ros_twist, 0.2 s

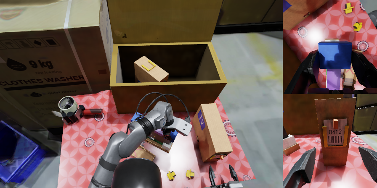R 149 -337 99, 100 6 0, 6 -100 -1, 79. L 268 -127 186, -16 -31 -94, -87 49 -1, 52. Camera 3 0 899, 55 1 -83, 0 -100 0

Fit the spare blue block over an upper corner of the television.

right_twist: {linear: {x: 0.000, y: 0.000, z: 0.000}, angular: {x: 0.00, y: 0.00, z: 0.00}}
right_gripper: {position: 0.080}
left_twist: {linear: {x: 0.001, y: 0.002, z: -0.014}, angular: {x: 0.00, y: 0.00, z: 0.00}}
left_gripper: {position: 0.012}
